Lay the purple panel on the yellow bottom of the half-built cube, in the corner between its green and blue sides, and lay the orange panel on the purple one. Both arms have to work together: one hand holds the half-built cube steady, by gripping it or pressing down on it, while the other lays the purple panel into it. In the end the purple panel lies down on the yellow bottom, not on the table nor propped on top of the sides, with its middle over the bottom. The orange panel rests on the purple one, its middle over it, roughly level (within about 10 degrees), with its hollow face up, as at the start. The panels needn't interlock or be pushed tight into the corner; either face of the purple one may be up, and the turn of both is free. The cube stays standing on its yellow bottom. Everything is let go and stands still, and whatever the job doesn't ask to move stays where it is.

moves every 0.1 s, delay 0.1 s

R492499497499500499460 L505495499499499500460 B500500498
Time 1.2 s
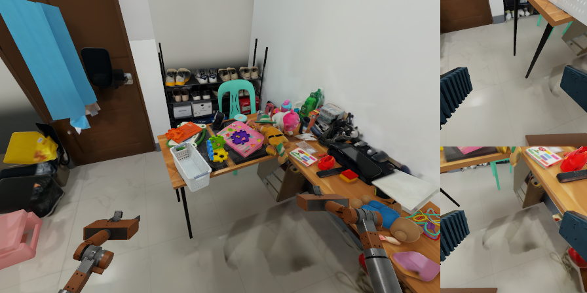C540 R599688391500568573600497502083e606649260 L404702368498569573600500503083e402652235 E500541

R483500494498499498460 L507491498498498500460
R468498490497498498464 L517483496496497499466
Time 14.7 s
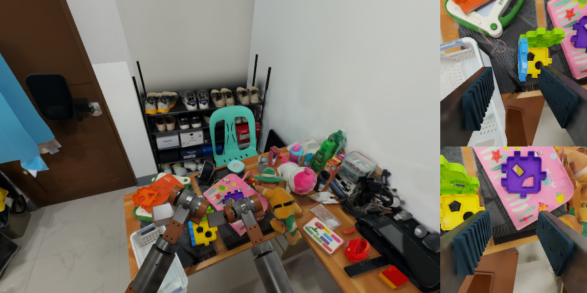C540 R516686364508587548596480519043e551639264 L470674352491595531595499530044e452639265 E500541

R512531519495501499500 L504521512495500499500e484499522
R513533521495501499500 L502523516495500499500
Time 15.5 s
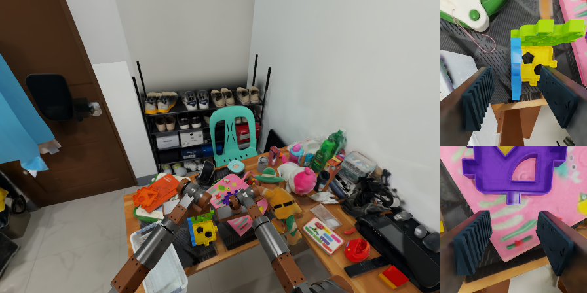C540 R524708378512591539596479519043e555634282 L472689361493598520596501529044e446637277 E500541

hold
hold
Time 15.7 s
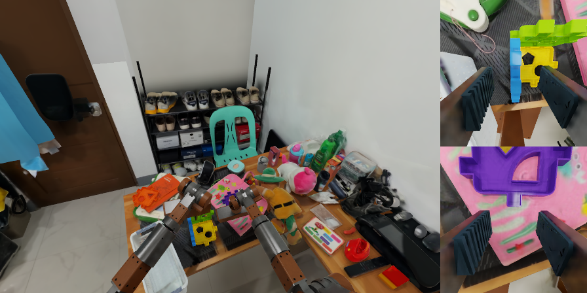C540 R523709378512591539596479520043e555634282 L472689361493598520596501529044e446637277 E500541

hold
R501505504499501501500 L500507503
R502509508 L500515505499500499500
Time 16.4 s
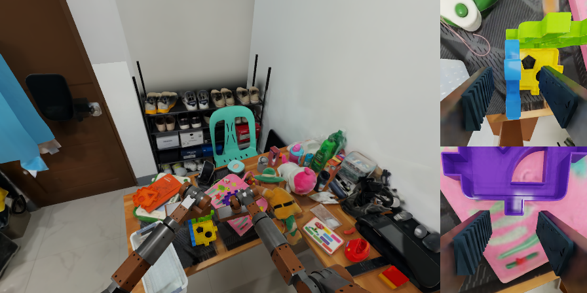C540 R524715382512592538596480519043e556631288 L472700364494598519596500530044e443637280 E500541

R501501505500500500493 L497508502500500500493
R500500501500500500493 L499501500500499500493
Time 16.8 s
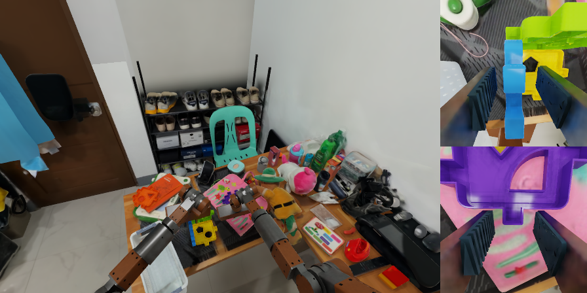C540 R524715383512592538596480519031e556630289 L472702365494598519595500530032e442637280 E500541

R500500500500500500486 L500499501501500500486
R500500500500500500486 L500500500500500500486
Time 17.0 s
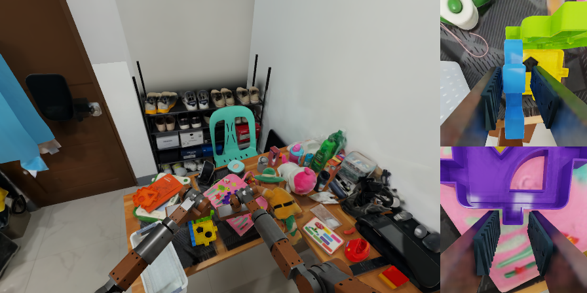C540 R524715383512592538596480519019e556630289 L472701365494598520595499530020e442637280 E500541

R500500500500500500487 L500500500500500500487
R500500500500500500490 L500500501500500500489
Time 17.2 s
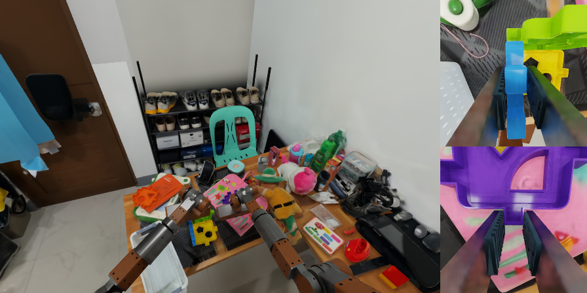C540 R524715383512592538596480519016e556630289 L472701365494598520595500530014e442637280 E500541

R500500500500500500490 L500500500500500500491
R500499500500500500494 L500500500500500500495
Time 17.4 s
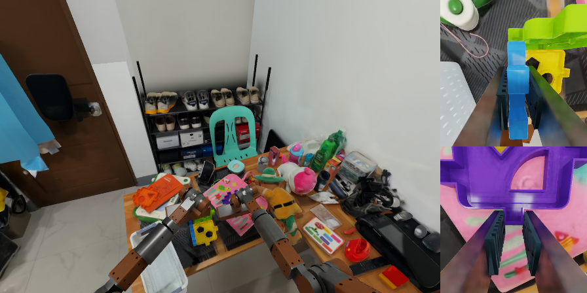C540 R524715383512592538596480519016e556630289 L472701365494598520595500530014e442637280 E500541

R500500500500500500494 L500500500500500500495
R500500500500500500494 L500500500500500500495
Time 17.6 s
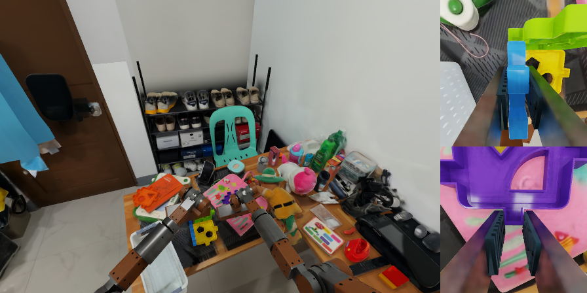C540 R524715383512592538596480519016e556630289 L472702365494598520595500530014e442637280 E500541

hold
hold
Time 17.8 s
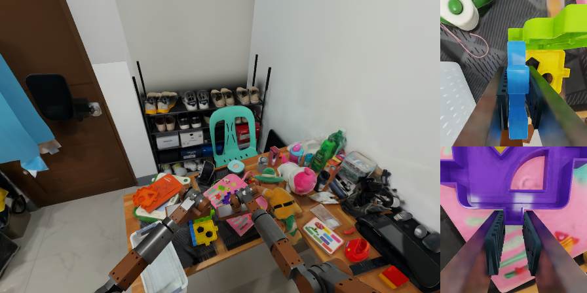C540 R524714383512592538596480519016e556630289 L472702365494598520595500530014e442637280 E500541

hold
R500492500
R500483500499500501490
R498478486498499503490
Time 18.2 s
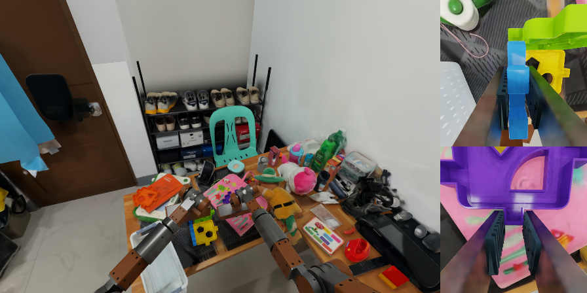C540 R524709382511592537596481519016e556632287 L472702365494598520595500530014e442637280 E500541

R497475474498498503490
R495489457497497504490
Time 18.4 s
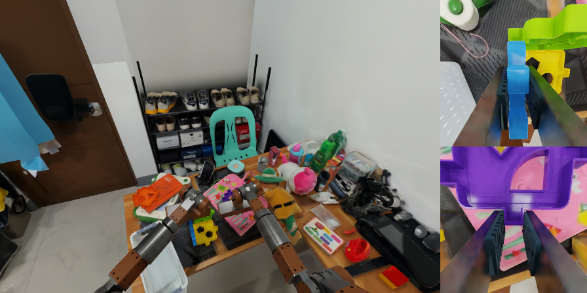C540 R524705378509593536596483520016e556634282 L472702365494598520595500530014e442637280 E500541

R492501444495497506490
R485508441494497506490
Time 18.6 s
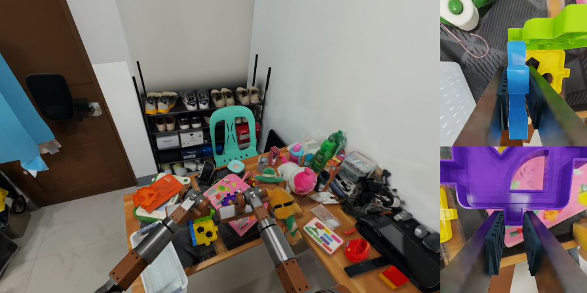C540 R522706363503595531597489524016e556640271 L472702365494598520595500530014e442637280 E500541

R478508445495497506490
R466511461495496506490
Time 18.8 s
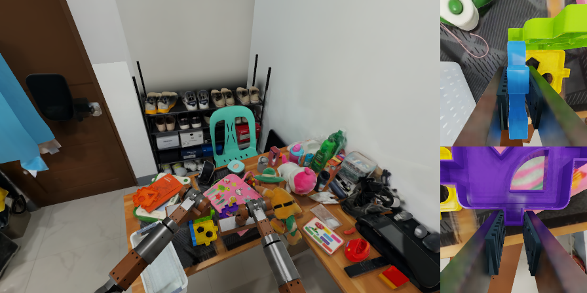C540 R519707354499596529596493526016e555641265 L472702365494598520595500530014e442637280 E500541

R455514475495496505490
R461513488497498503490
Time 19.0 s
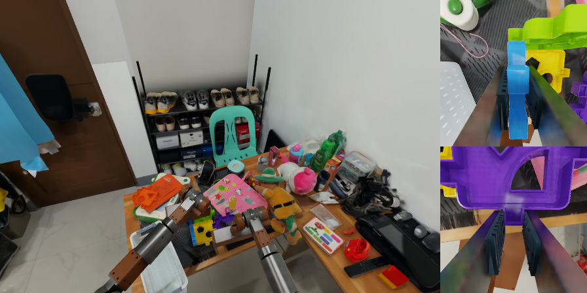C540 R510711348495597524596498529016e552641262 L472702365494598520595500530014e442637280 E500541

R468514496498499502490
R477512500
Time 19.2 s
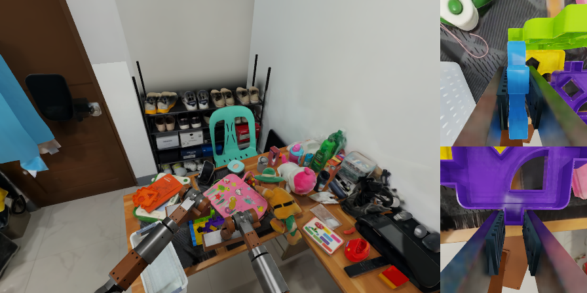C540 R501714347493597523595500530016e549638263 L472702365494598520595500530014e442637280 E500541

R486509501
R494504501
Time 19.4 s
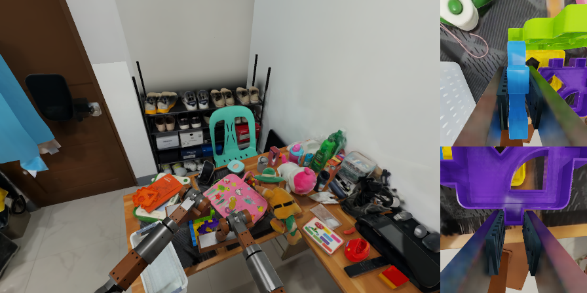C540 R499716347493597523595500530016e548638265 L472702365494598520595500530014e442637280 E500541

Re504501503
Re505502502
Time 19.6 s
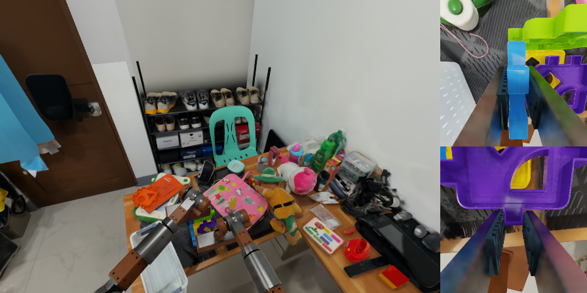C540 R498715347492597523595501530016e548638266 L472702365494598520595500530014e442637280 E500541

hold
hold
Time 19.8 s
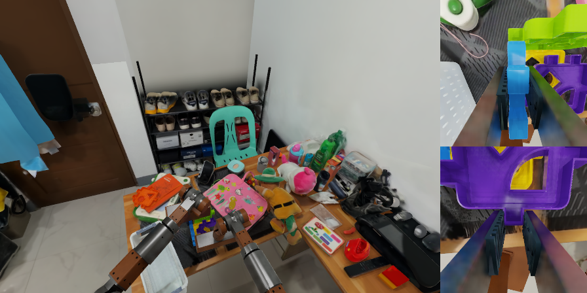C540 R498715347492597523595501530016e549638266 L472702365494598520595500530014e442637280 E500541

hold
R499501500
R498503500
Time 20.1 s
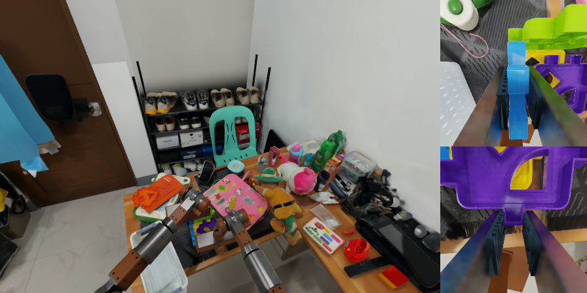C540 R498716347492597523595500530016e549638266 L472702365494598520595500530014e442637280 E500541

R498504500501500500490
R498503501
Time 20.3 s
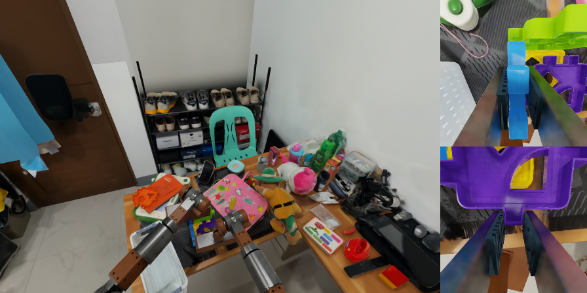C540 R498717348492597524595500530016e549638266 L472702365494598520595500530014e442637280 E500541

R498503500
R498503501
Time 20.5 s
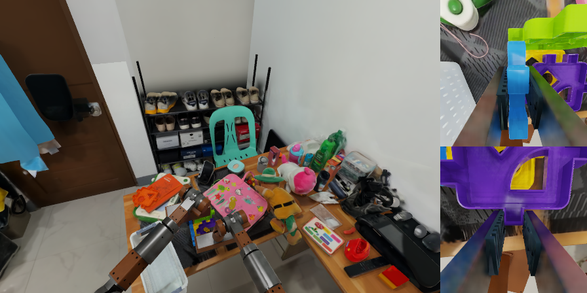C540 R498718347492597524595500530016e549637266 L472702365494598520595500530014e442637280 E500541

R499503501
R499503500
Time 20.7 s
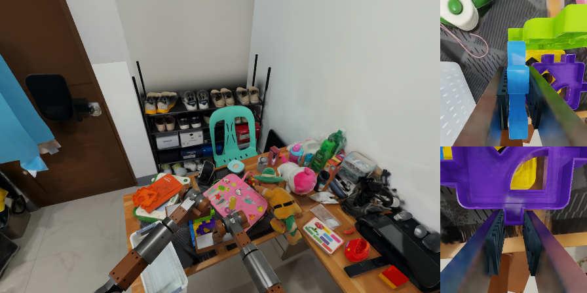C540 R498718348492597524595500530016e549637266 L472702365494598520595500530014e442637280 E500541

R498503500e506502504
R499503500e506502504
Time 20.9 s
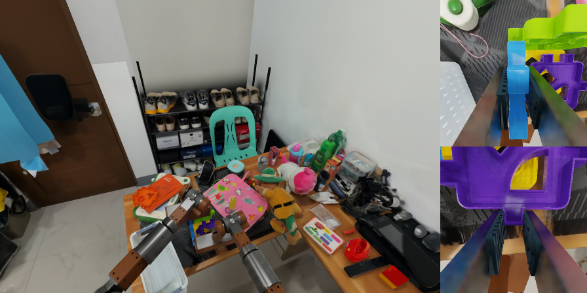C540 R496719347492597524595501530016e549637267 L472702365494598520595500530014e442637280 E500541

R500503501
R500504500
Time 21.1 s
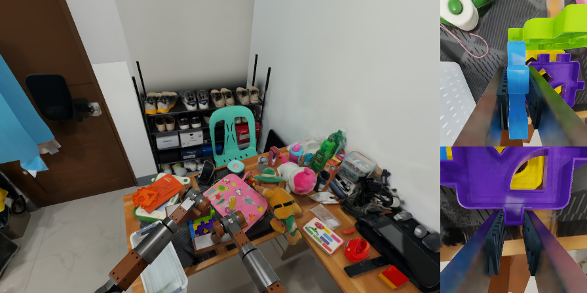C540 R496719347492597524595500530016e550637268 L472702365494598519595500530014e442637280 E500541

R500504500
R500504500
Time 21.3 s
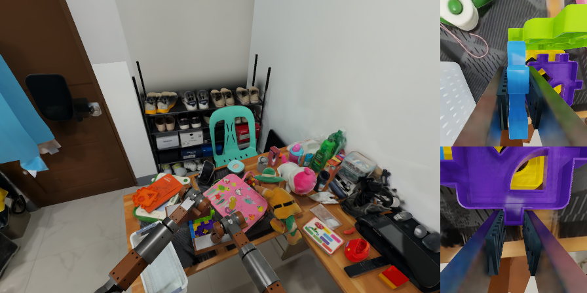C540 R496720348492597524595500530016e550637268 L471702365494598520595500530014e442637280 E500541

R500500500
R500500500
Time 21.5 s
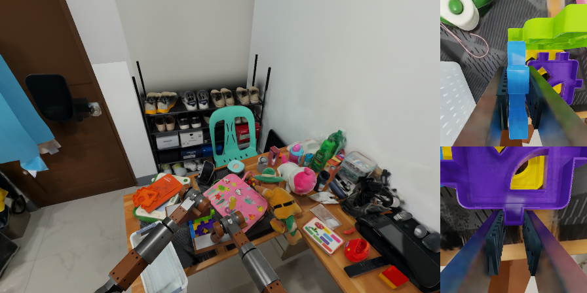C540 R496720348492597524595500530016e550637269 L471701365494598520595500530014e442637280 E500541

hold
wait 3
R500500500500500500520
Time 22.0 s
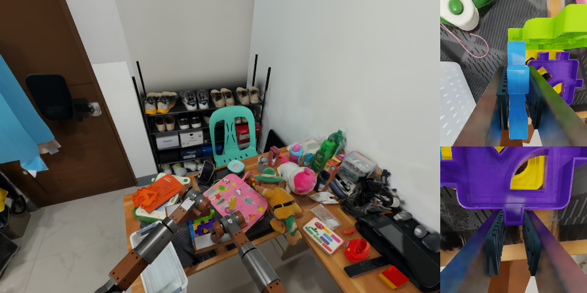C540 R496720348492597524595500530019e550637269 L471702365494598520595500530014e442637280 E500541

R500500500500500500520
R500500500500500500513
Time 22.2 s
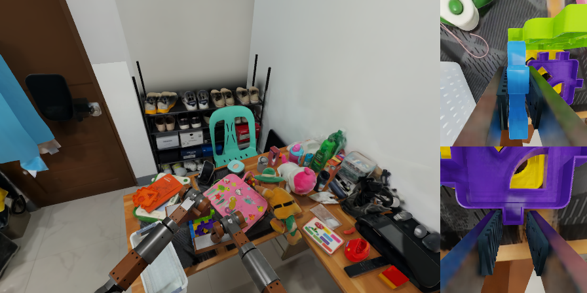C540 R496720348492597524595500530035e550637269 L471702365494598520595500530014e442637280 E500541

hold
hold
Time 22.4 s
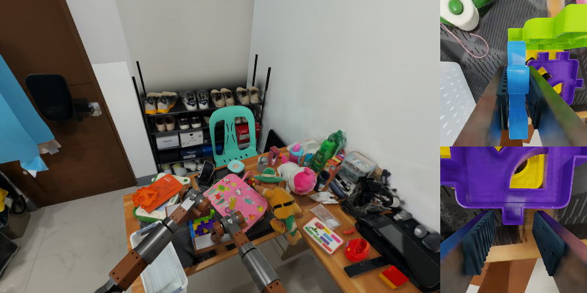C540 R496720348492597524595500530035e550637269 L471702365494598520595500530014e442637280 E500541

hold
hold
R501491496 L500499500500500500522
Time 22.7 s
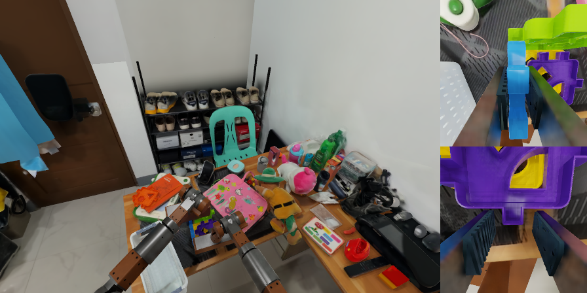C540 R496720348492597524595500530035e550637268 L471702365494598520595500530017e442637280 E500541

R502482493 L500499500500500500522
R514472487 L500491500500500500514
